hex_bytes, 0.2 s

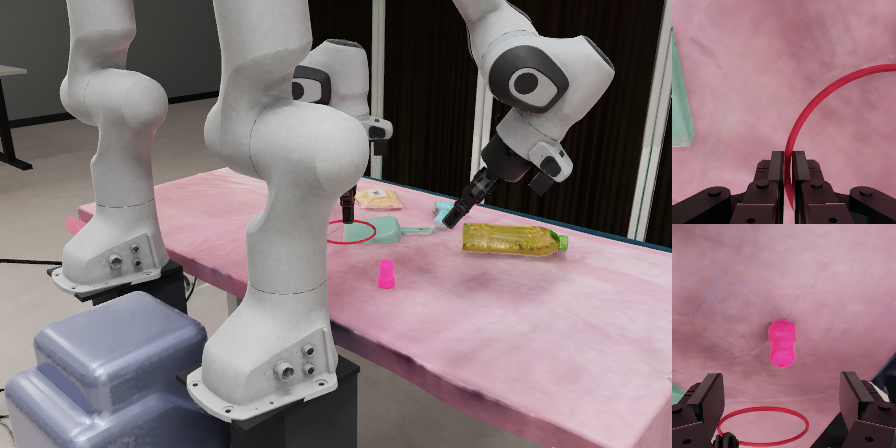R 203 353 996, -51 82 26, -46 0 -89, 60. L 21 415 1177, 2 100 2, -8 2 -100, 5. Camera 517, 0 35 94, 100 1 0

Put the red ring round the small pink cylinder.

8008008008008008004B688587780D7F880C78DFFF
